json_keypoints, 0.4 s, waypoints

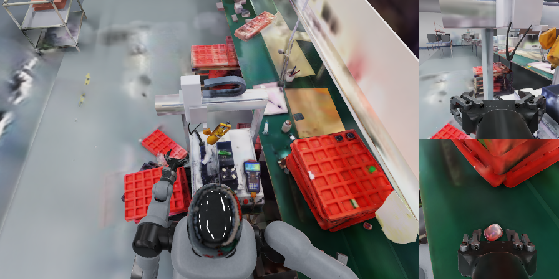R 41 -564 15, 48 -12 -87, -24 -97 0, 57. L 541 215 180, 95 -16 -26, -16 -99 0, 102. Camera -153 1 1407, 53 3 -85, 4 -100 -1
{"right": {"points": [-17.4, -550.1, 119.4, 49.9, -526.6, 15.4, 31.4, -601.3, 15.1]}, "left": {"points": [426.2, 233.7, 211.3, 530.9, 155.0, 180.3, 550.5, 275.2, 180.5]}}

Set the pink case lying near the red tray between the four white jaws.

{"right": {"points": [-19.3, -550.2, 125.4, 48.3, -525.0, 21.5, 29.0, -603.1, 21.1]}}
